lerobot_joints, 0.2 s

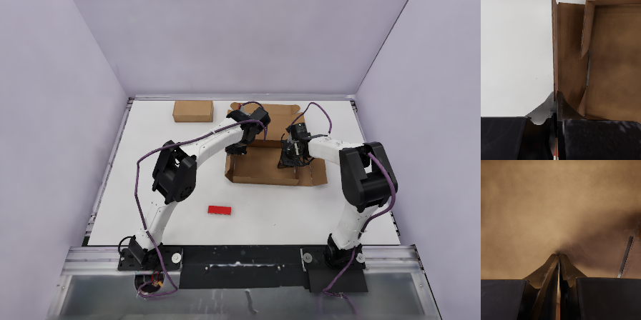R joints 15 109 62 -19 -9 21, 365 -165 19, 36 25 -90, -5 -96 -29, 0. L joints -44 131 117 -67 -30 -33, 378 46 97, 44 28 -86, -5 -94 -33, 2. Camera -108 13 853, 51 -1 -86, 0 -100 1
{"right_j1.pos": 14.7, "right_j2.pos": 108.5, "right_j3.pos": 62.5, "right_j4.pos": -19.1, "right_j5.pos": -8.7, "right_j6.pos": 21.3, "right_grip.pos": 0, "left_j1.pos": -43.9, "left_j2.pos": 131.1, "left_j3.pos": 117.0, "left_j4.pos": -66.7, "left_j5.pos": -29.8, "left_j6.pos": -32.8, "left_grip.pos": 2}

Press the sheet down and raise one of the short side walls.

{"right_j1.pos": 15.0, "right_j2.pos": 109.1, "right_j3.pos": 62.1, "right_j4.pos": -19.2, "right_j5.pos": -8.1, "right_j6.pos": 21.3, "right_grip.pos": 0, "left_j1.pos": -45.5, "left_j2.pos": 135.5, "left_j3.pos": 123.4, "left_j4.pos": -72.4, "left_j5.pos": -32.9, "left_j6.pos": -34.3, "left_grip.pos": 0}
